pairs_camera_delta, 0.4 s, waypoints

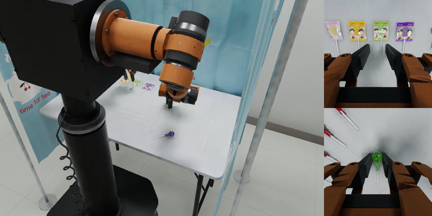R 38 -21 1433, -1 78 63, 32 60 -73, 23. L -186 -170 1546, 11 61 79, 90 28 -34, 37. Camera 902, 1 -78 -63

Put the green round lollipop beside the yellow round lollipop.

R: position x=+0 y=-5 z=-5 rotation rx=+0.0 ry=-0.1 rz=+0.0 grip=-12 | L: position x=+0 y=+0 z=+0 rotation rx=+0.0 ry=-0.1 rz=+0.1 grip=+1
